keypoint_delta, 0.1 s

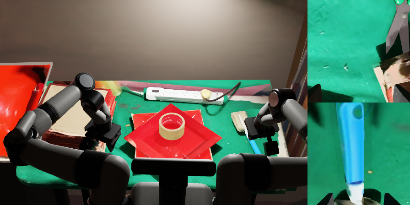R 351 1167 1035, -5 96 27, -97 1 -22, 37. L -163 1140 968, -2 100 -2, -89 -1 45, 53. Camera 1227, 0 70 72, 100 0 0

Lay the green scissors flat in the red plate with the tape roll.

R500500500504500501496500499 L470507493493500493503499492
